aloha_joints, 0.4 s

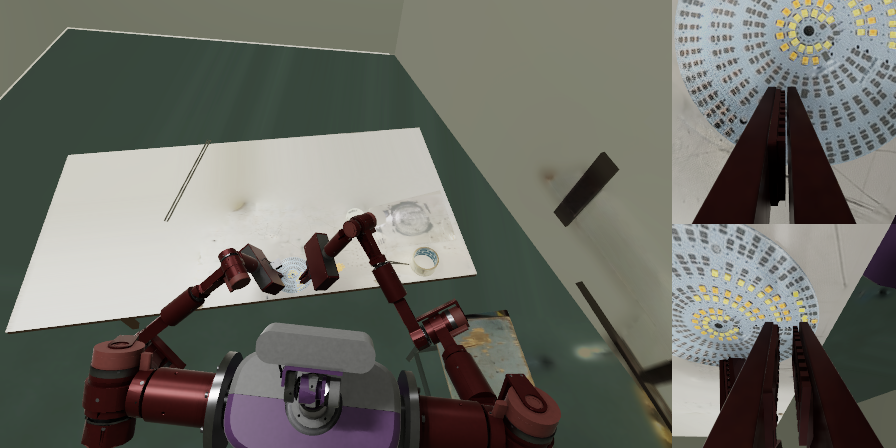R joints 148 -100 -124 -61 55 102 116, 435 100 44, -17 48 -86, -94 -35 0, 6. L joints 59 73 -46 -110 -35 93 -5, 450 189 18, 28 -33 -90, -77 -64 0, 0. Camera -92 -26 1171, 56 3 -83, 10 -99 3
[1.022, 1.279, -0.803, -1.927, -0.618, 1.623, -0.083, 0.00, 2.578, -1.739, -2.156, -1.063, 0.957, 1.784, 2.032, 0.06]

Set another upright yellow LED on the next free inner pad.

[1.022, 1.279, -0.803, -1.927, -0.618, 1.623, -0.083, 0.00, 2.557, -1.724, -2.141, -1.090, 0.913, 1.751, 2.122, 0.05]
